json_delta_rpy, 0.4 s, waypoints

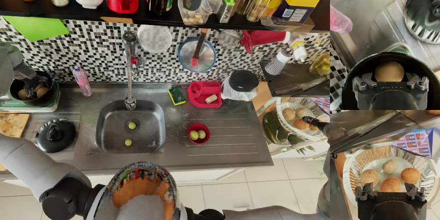R 629 -756 299, 67 -16 -72, -23 -97 1, 80. L 444 689 184, 6 -6 -100, -97 23 -8, 88. Camera -2 -3 1113, 50 2 -87, 23 -97 11

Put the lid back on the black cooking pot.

{"right": {"position": {"x": 0.0, "y": 0.0, "z": -0.1}, "rotation": {"roll": -0.1, "pitch": 0.0, "yaw": 0.0}, "grip": 0.80}, "left": {"position": {"x": -13.6, "y": -5.6, "z": 89.5}, "rotation": {"roll": -2.7, "pitch": -1.1, "yaw": 4.6}, "grip": 0.87}}
